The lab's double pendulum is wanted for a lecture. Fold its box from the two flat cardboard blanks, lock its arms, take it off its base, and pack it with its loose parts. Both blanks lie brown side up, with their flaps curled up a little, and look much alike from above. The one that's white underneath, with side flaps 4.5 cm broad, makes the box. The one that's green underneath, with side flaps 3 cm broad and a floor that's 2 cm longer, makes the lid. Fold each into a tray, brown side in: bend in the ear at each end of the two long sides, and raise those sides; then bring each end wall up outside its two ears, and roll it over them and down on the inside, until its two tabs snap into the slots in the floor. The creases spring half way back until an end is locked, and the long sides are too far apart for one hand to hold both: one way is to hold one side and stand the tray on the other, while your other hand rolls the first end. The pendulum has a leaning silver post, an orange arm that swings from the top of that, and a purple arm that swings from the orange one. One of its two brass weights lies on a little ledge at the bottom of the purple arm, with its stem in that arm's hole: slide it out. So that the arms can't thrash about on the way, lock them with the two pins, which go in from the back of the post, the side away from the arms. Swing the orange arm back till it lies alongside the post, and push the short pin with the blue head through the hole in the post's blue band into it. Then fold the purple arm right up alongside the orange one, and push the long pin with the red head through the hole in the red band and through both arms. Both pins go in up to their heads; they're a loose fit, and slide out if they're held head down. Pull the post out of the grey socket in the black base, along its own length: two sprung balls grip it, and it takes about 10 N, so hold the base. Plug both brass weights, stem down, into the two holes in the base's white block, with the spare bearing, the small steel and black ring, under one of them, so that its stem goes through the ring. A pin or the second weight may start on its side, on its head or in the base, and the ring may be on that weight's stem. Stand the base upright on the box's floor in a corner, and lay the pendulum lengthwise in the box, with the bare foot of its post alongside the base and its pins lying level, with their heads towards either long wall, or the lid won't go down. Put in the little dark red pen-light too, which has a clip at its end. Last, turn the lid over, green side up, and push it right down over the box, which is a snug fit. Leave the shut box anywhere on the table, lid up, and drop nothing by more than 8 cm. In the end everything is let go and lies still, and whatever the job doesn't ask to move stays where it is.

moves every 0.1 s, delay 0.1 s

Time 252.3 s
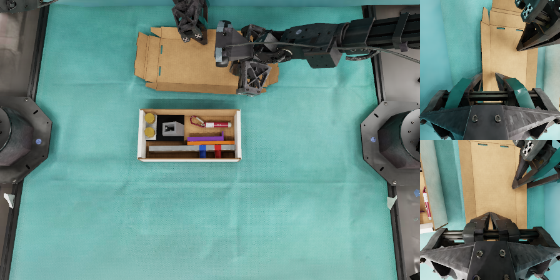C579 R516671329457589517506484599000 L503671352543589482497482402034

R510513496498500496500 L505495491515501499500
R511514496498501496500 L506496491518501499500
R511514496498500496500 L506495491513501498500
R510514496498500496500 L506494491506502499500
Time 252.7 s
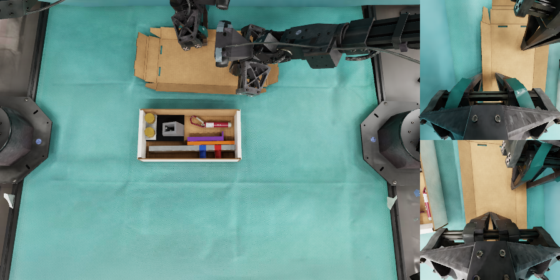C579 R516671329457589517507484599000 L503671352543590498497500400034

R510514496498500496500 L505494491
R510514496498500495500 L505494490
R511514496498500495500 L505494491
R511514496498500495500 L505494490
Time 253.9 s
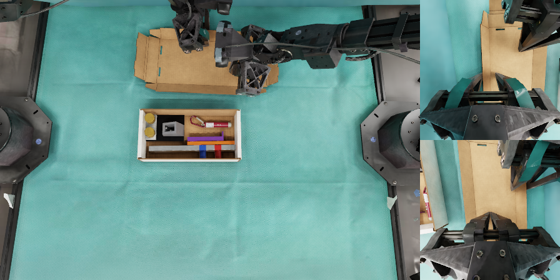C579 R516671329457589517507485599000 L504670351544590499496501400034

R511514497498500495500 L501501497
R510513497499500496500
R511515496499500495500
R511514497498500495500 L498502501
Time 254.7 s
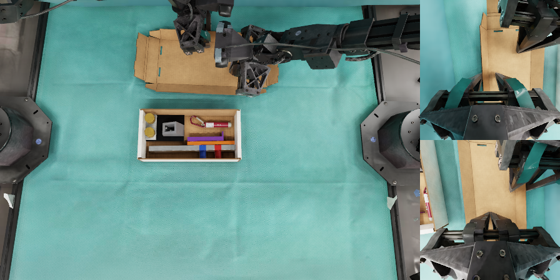C579 R516671328457589517507484599000 L505669349544590499495501400034

R512514497498500495500 L498502501
R512514497498500495500 L498502501
R511514496498500496500 L499502502
R511514497498500496500 L499502502500499500467
R511514497498500496500 L499501502500500500467
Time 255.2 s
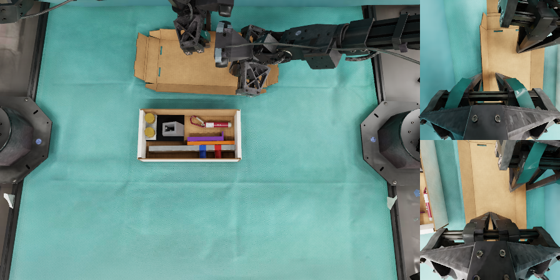C579 R516671328457589517507485599000 L505669350544590499495502400021

R512514497499500495500 L499501500500500500480
R511514498499500495500 L498501501
R511514498499500495500 L498502501
R512514498498500496500 L498502501
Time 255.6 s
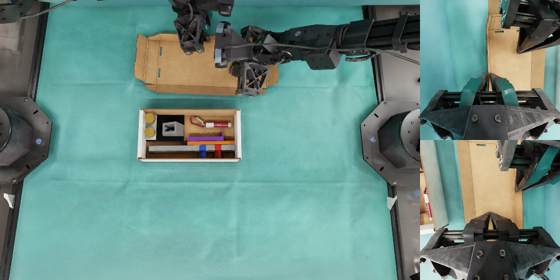C579 R515671328457589517507484598000 L505669349544590499496501400003

R511514497498500496500 L498502500
R512514497498500495500 L498502501
R511514498498500496500 L498501501
R511514497498500496500 L498502501
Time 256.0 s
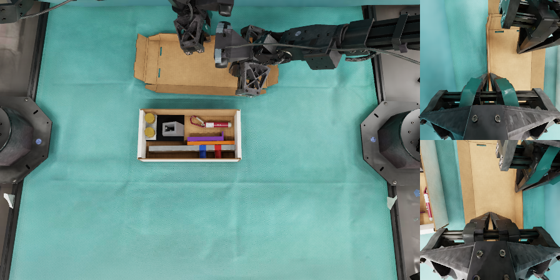C579 R515671328457589517506484599000 L505669349544590499496501400003

R513499497498500495500 L498502501
R515484496498500495500 L498502501
R514475496499500496500 L498503501
R520475491501501499500 L498502502
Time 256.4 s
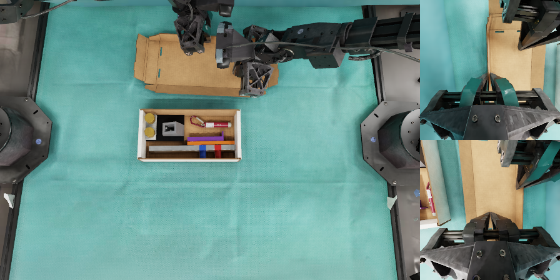C579 R519668327461591515505486599000 L505669349545590499496501400003

R529481486502501500500 L497502503
R531487481 L497502503
R533491479502499500500 L498502502
R535494480502500500500 L498502502
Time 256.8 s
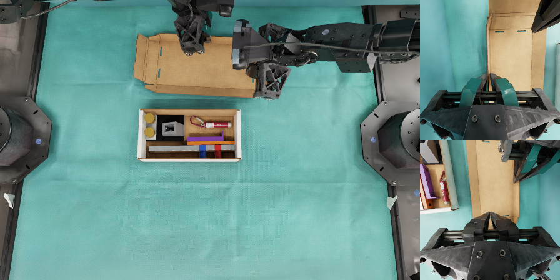C579 R527662322460590518506483598000 L505669349545590499496501400003

R534496481503499499500 L498501503
R523499487 L497502502
R520500489 L498502502
R520500490501500499500 L498501503
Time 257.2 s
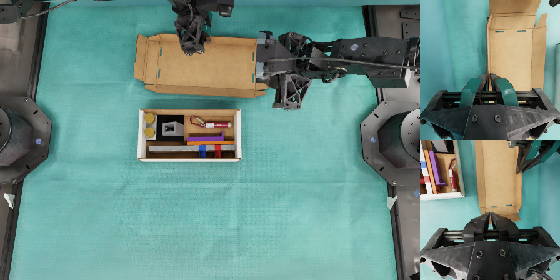C579 R535659317460589520506481598000 L505669349545590499496501400003

R520501490 L498502502
R517502491 L497502503
R515503493501500499500 L498501503
R513503494 L498501504
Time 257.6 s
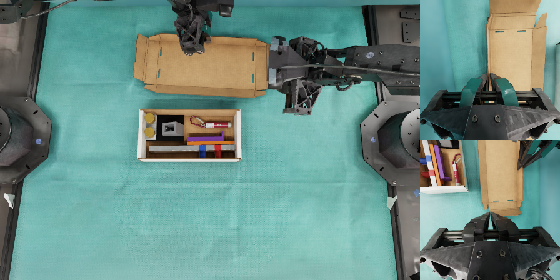C579 R539658315459589521506480598000 L505669349545590499496501400003

R512503494 L498502502
R512504495 L498502502
R512504495 L498501503
R511504495 L498501503
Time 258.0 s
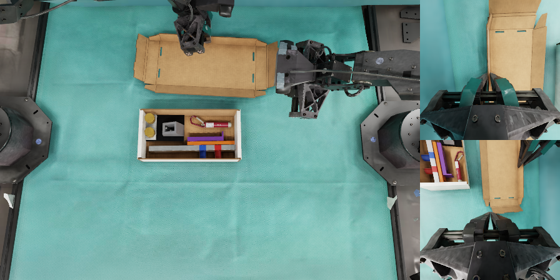C579 R542657313458588522507479598000 L505669349545590499496501400003

R509506497 L498502502
R507506498 L498502502
R506506499 L498502503
R506506499 L498502503
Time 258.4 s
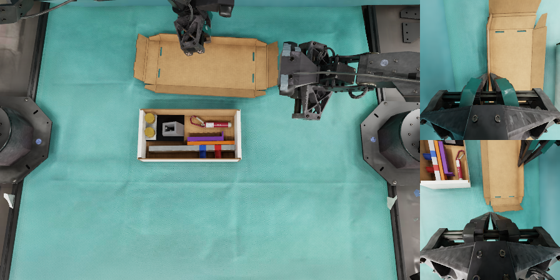C579 R543657312458588522506479598000 L505669349545590499496501400003

R506506499 L498502502
R506506499 L498502503
R504504499 L498501503
R503503500 L498501504
R501502500 L498502502
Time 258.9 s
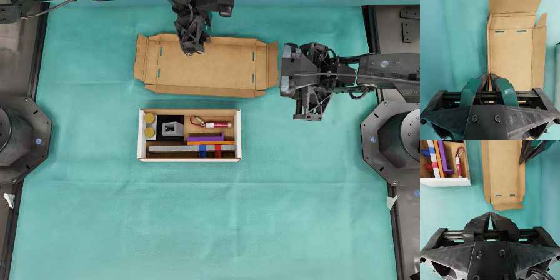C579 R544658312459589522506479598000 L505669349545590499496501400003

R502502500 L498502502
L498502503
L498502502
L498502503
L498501503
R498509500 L498501503
R495518501 L498502503
R494523500 L498502502
R493524500 L497502502
